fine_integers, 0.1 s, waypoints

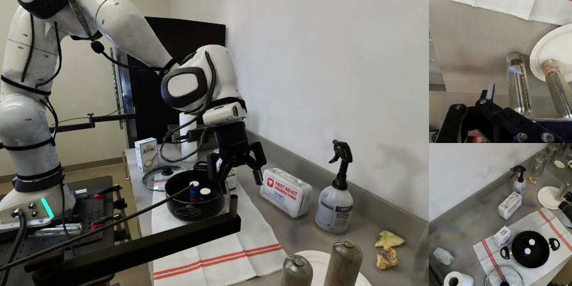R 501 -428 271, 6 -40 -91, 100 9 3, 89. Camera 258 -797 564, 38 85 -36, 91 -41 0
50126,-42757,27149,18929,20504,-3736,8940

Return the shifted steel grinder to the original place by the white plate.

51482,-47786,26389,18956,20674,-4180,8940
